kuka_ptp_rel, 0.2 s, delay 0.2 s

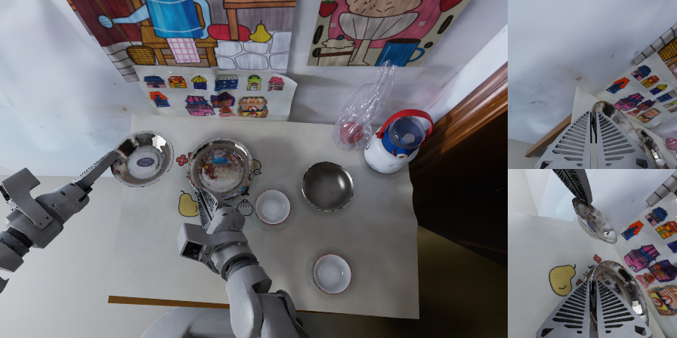R joints -37 -26 -48 -108 -20 -42 18, 584 54 51, 69 43 -58, 73 -38 57, 8. L joints 45 1 -28 -95 -22 58 -25, 655 277 83, 83 -35 -43, 2 -76 65, 7. Base. Camera 413 -87 769, 31 3 -95, 5 -100 -2

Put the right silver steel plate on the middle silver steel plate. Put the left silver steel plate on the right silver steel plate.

R: PTP_REL {A1 -0.23, A2 -0.43, A3 0.20, A4 -2.17, A5 -0.22, A6 -1.40, A7 0.59}
R: GRIP(21.1)
L: GRIP(0.0)
